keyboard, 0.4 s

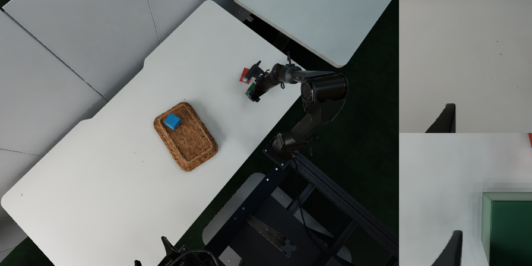R 261 962 414, -17 98 13, 63 0 78, 84. L -142 722 -202, -48 57 67, 77 -9 63, 97. Camera 1018, 0 98 21, 100 0 0

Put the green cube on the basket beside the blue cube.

R> a3 f17 w3 x40
